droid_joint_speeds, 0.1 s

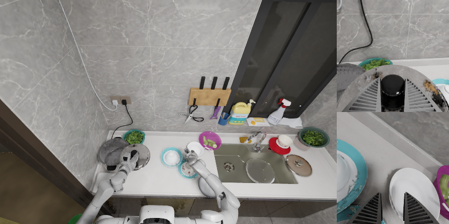R joints -24 -44 -41 -103 40 -59 -19, 661 -242 92, 70 -3 -71, 39 -82 42, 43. L joints 68 41 -9 -148 -73 53 45, 534 220 293, 88 -9 -47, -11 -99 0, 45. Camera -116 -33 1420, 70 -1 -71, 1 -100 2

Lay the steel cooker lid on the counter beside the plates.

[0.00, 0.00, 0.00, 0.00, 0.00, 0.00, 0.00, 0.64, 0.04, 0.03, 0.53, -0.16, 0.39, -0.09, -0.14, 1.00]
